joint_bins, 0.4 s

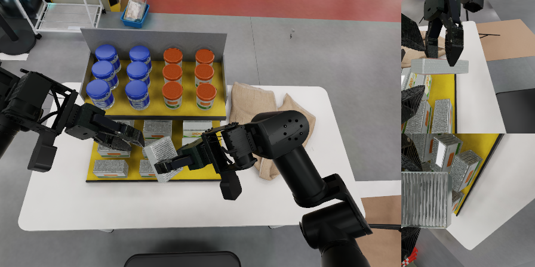R joints -42 -24 32 -104 57 -78 52, 383 58 220, 12 70 -71, -63 60 49, 77. L joints -56 49 -43 -86 8 -72 -82, 395 120 291, -10 -69 -72, 11 71 -70, 55. Camera 149 -2 866, 44 -6 -89, -2 -100 6

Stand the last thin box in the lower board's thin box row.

128 128 128 128 128 128 128 98 137 118 134 127 111 130 135 147
